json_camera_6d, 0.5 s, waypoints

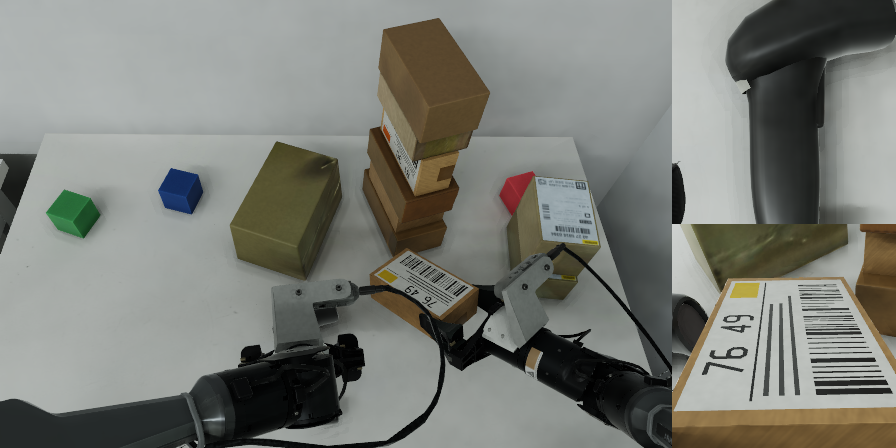R 150 113 736, -65 -28 71, 74 -44 51, 78. L -45 175 710, -8 14 99, 99 -10 10, 93. Camera 779, 3 -55 -83
{"right": {"position": [0.150, 0.113, 0.736], "rotation": [-0.170, -0.853, -0.493, 0.742, -0.440, 0.505], "gripper": 0.078}, "left": {"position": [-0.045, 0.175, 0.710], "rotation": [-0.115, -0.984, 0.135, 0.990, -0.103, 0.096], "gripper": 0.093}}

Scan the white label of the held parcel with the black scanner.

{"right": {"position": [0.150, 0.113, 0.736], "rotation": [-0.169, -0.854, -0.492, 0.742, -0.439, 0.506], "gripper": 0.037}, "left": {"position": [-0.051, 0.184, 0.776], "rotation": [-0.108, -0.986, 0.124, 0.992, -0.099, 0.075], "gripper": 0.094}}
